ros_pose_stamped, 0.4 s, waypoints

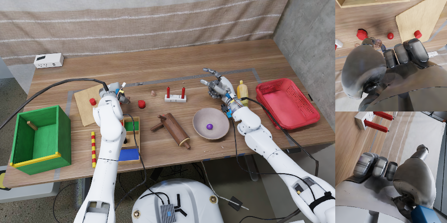R 651 -177 164, 42 91 6, -86 37 35, 95, tips -63 -111 233, -62 -224 231, -20 -142 134, 1 -143 131, 21 -149 124. L 650 177 87, 8 -14 -99, 87 49 0, 19, tips -62 151 217, -64 181 219, -32 149 122, -11 150 120, 9 156 113. Camera 68 86 850, 53 -10 -84, -18 -98 0
right_pose: {position: {x: 0.6508, y: -0.1768, z: 0.1643}, orientation: {x: -0.260, y: 0.633, z: 0.496, w: 0.535}}
right_gripper: {position: 0.0950}
right_thumb: {thumb_x: -0.0627, thumb_y: -0.1109, thumb_z: 0.2328}
right_index: {index_x: -0.0616, index_y: -0.2245, index_z: 0.2311}
right_middle: {middle_x: -0.0200, middle_y: -0.1425, middle_z: 0.1344}
right_ring: {ring_x: 0.0012, ring_y: -0.1428, ring_z: 0.1310}
right_little: {little_x: 0.0207, little_y: -0.1489, little_z: 0.1237}
left_pose: {position: {x: 0.6495, y: 0.1772, z: 0.0874}, orientation: {x: 0.501, y: 0.861, z: -0.043, w: 0.070}}
left_gripper: {position: 0.0190}
left_thumb: {thumb_x: -0.0625, thumb_y: 0.1515, thumb_z: 0.2172}
left_index: {index_x: -0.0636, index_y: 0.1809, index_z: 0.2186}
left_middle: {middle_x: -0.0317, middle_y: 0.1490, middle_z: 0.1224}
left_ring: {ring_x: -0.0106, ring_y: 0.1504, ring_z: 0.1197}
left_little: {little_x: 0.0091, little_y: 0.1565, little_z: 0.1126}

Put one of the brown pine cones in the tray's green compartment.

right_ring: {ring_x: 0.0011, ring_y: -0.1429, ring_z: 0.1310}
left_pose: {position: {x: 0.6505, y: 0.1770, z: 0.1012}, orientation: {x: 0.501, y: 0.861, z: -0.042, w: 0.072}}
left_gripper: {position: 0.0000}
left_little: {little_x: 0.0091, little_y: 0.1565, little_z: 0.1125}
